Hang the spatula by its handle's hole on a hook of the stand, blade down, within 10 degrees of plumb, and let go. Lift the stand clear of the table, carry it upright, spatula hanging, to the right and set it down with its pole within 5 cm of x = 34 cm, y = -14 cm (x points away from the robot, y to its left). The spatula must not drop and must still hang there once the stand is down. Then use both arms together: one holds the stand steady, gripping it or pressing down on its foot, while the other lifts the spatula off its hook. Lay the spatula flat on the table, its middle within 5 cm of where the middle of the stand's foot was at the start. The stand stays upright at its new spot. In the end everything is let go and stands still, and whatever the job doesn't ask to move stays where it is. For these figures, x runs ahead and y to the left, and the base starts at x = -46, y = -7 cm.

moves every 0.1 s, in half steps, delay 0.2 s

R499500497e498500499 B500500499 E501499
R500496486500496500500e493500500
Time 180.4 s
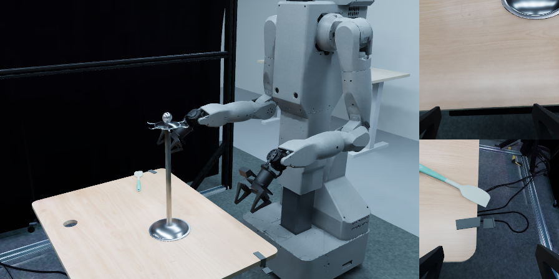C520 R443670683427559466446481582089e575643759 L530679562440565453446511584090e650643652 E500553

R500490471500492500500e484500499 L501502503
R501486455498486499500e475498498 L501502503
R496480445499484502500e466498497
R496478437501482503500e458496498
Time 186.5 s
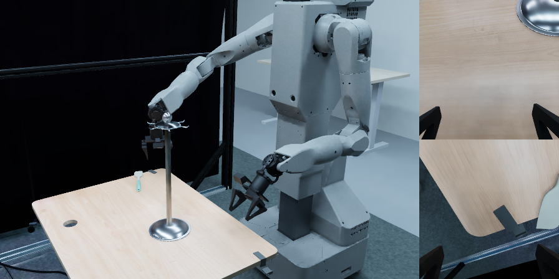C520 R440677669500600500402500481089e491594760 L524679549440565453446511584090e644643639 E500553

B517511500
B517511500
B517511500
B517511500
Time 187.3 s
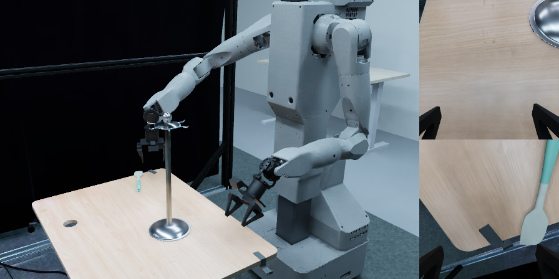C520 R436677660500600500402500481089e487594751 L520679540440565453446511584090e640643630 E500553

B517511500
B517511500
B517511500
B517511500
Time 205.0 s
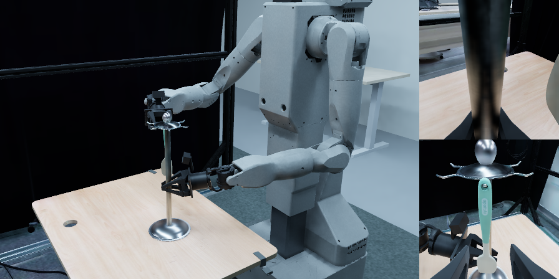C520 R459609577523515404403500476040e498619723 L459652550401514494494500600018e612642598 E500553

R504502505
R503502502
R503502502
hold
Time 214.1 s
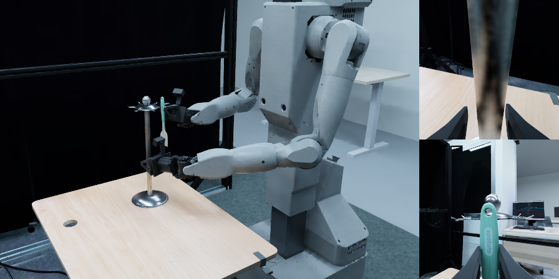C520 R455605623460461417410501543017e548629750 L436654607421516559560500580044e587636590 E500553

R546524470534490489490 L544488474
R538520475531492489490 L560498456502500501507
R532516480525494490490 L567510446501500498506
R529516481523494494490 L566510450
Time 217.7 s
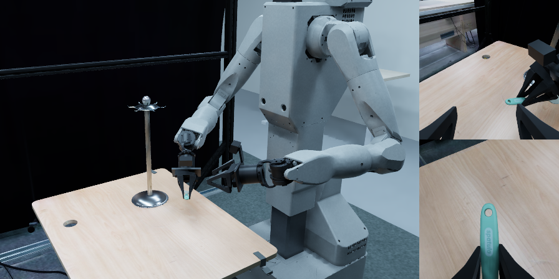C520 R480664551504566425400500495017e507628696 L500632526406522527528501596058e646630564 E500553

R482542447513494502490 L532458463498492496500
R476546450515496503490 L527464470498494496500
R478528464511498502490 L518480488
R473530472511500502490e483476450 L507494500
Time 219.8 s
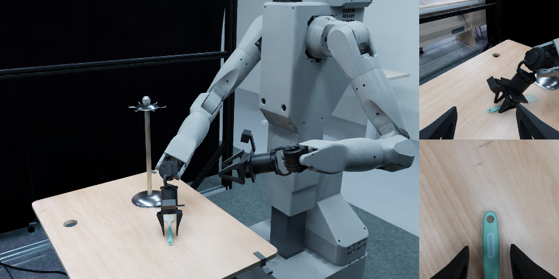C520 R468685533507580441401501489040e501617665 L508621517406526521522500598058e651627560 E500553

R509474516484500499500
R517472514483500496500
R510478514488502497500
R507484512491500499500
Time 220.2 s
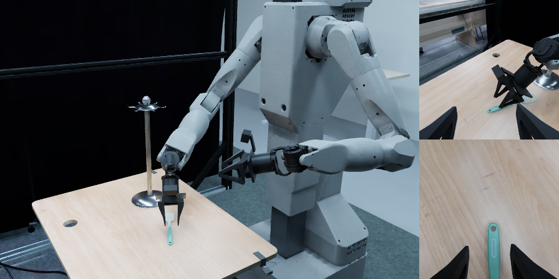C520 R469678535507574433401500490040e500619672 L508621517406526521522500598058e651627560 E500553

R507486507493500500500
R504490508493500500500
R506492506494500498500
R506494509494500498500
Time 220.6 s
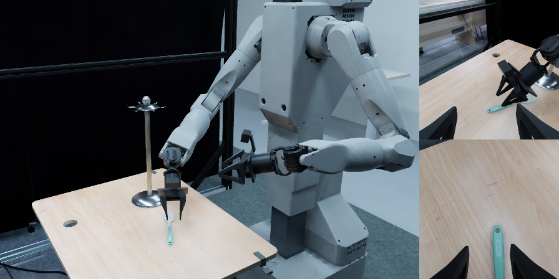C520 R470674535507570429401500490040e501621676 L508621517406526521522500598058e651627560 E500553

R504492508494502498500
R504492508494502498500
R503498507
R503504507
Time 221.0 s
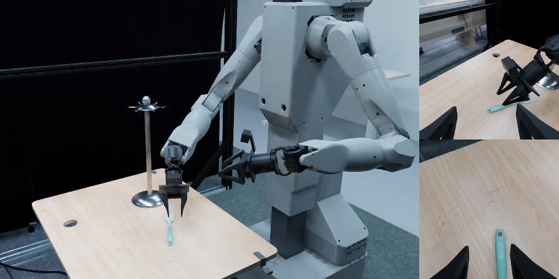C520 R472671535508566425400500490040e501622678 L508621517406526521522500598058e651627560 E500553

R498504506
R498504506
R498504506
R499504504
R498504503
hold
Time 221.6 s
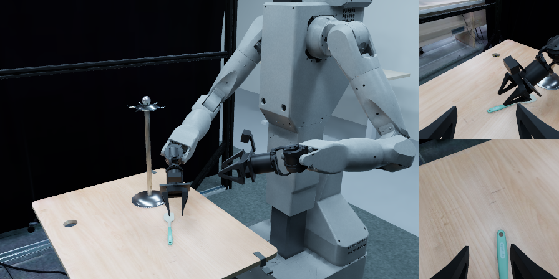C520 R472671536508566425400501490040e502623679 L508621517406526521522500598058e651627560 E500553

hold
hold
hold
hold
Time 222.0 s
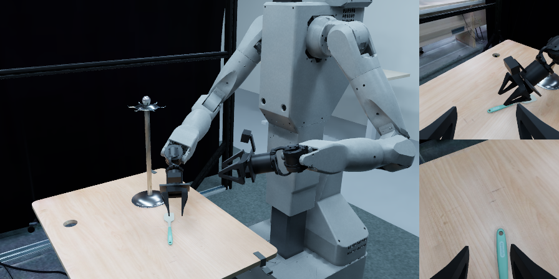C520 R472672536508566425400501490040e502623679 L508621517406526521522500598058e651627560 E500553

hold
hold
hold
hold
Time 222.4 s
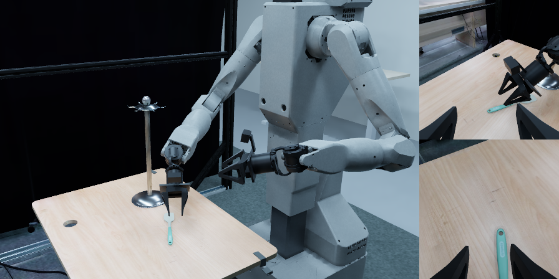C520 R472672536508566425400501490040e502623679 L508621517406526521522500598058e651627560 E500553

hold
hold
hold
hold
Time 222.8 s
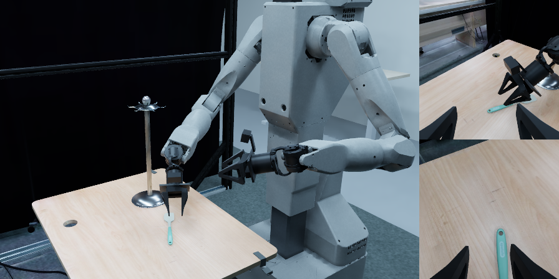C520 R472672536508566425400501490040e502623679 L508621517406526521522500598058e651627560 E500553

done
